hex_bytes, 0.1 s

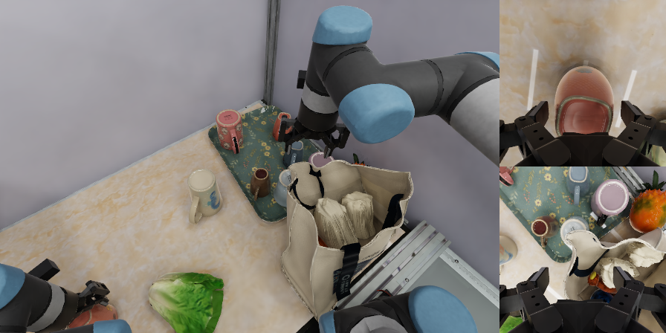R 130 477 392, 0 100 4, 99 0 -14, 75. L -366 681 80, 0 100 0, 65 0 76, 85. Camera 757, 0 81 59, 100 0 0

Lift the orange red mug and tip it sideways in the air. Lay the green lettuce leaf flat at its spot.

92A7AC8B57EF83B8631E27F4813739800800800000
